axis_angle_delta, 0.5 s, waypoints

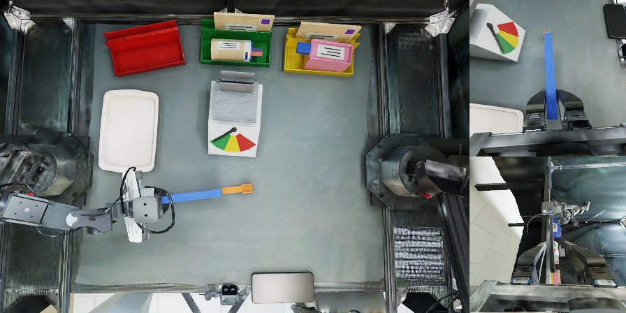R -372 -178 12, 49 87 1, -1 -1 100, 37. L -70 149 62, 7 -64 -76, -99 -12 1, 17. Camera -10 -1 705, 7 -2 -100, 0 -100 2

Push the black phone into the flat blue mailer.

right position: 3.0 -0.1 -0.7; rotation: -0.87 -0.37 -0.34 0.5; gripper: 3.2
left position: 0.0 0.0 0.0; rotation: -0.39 -0.66 -0.65 0.2; gripper: 0.0
